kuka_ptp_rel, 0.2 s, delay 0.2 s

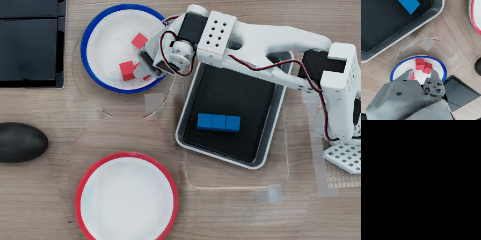R joints 18 25 -18 64 63, 280 -88 64, 30 -11 -95, 72 68 15, 31. Camera 234 124 666, 0 -21 -98, -100 -2 0

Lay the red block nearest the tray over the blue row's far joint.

PTP_REL {A1 0.02, A2 1.32, A3 -0.16, A4 -0.76, A5 -0.09}
GRIP(31.2)
